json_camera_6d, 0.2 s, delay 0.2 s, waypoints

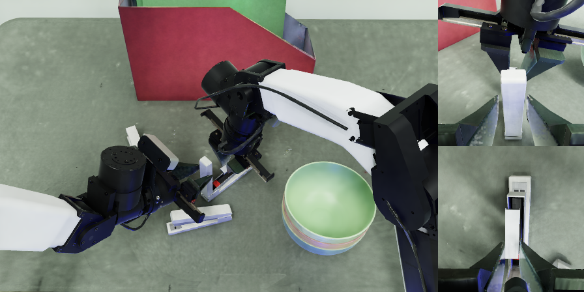R 16 38 784, -17 53 83, 63 70 -32, 12. L -31 50 732, 68 -21 70, 66 58 -47, 27. Camera 691, 0 -62 -78
{"right": {"position": [0.016, 0.038, 0.784], "rotation": [0.754, -0.474, 0.454, 0.635, 0.703, -0.321], "gripper": 0.012}, "left": {"position": [-0.031, 0.050, 0.732], "rotation": [0.310, -0.784, -0.537, 0.664, 0.583, -0.468], "gripper": 0.027}}

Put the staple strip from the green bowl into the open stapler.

{"right": {"position": [0.017, 0.044, 0.787], "rotation": [0.755, -0.472, 0.455, 0.634, 0.702, -0.324], "gripper": 0.000}, "left": {"position": [-0.030, 0.050, 0.732], "rotation": [0.309, -0.781, -0.542, 0.656, 0.588, -0.473], "gripper": 0.025}}
